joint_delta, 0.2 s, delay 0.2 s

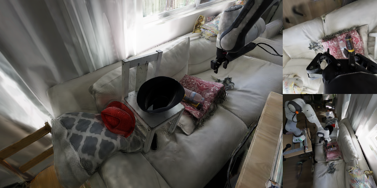R joints -9 26 -21 -135 -11 161 6, 423 -289 341, -9 -20 -98, 41 89 -21, 59. Camera 273 534 843, 53 -50 -69, -73 -68 -7

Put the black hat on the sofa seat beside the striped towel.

R603411468417400509515501
